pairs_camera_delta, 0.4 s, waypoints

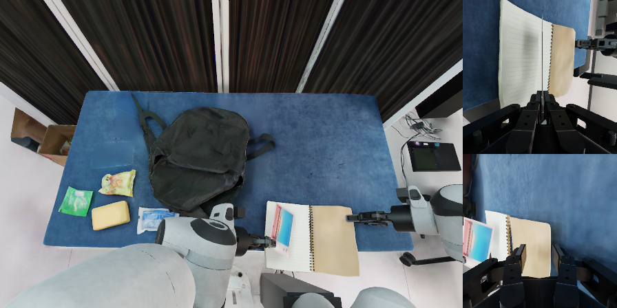R 392 209 792, -77 18 61, 64 32 70, 35. L 108 253 703, 79 25 57, 62 -28 -73, 3. Camera 840, 1 -37 -93

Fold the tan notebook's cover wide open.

R: position x=+0 y=+0 z=+0 grip=-1 | L: position x=+2 y=+6 z=+5 rotation rx=+0.1 ry=-1.9 rz=+1.9 grip=+37
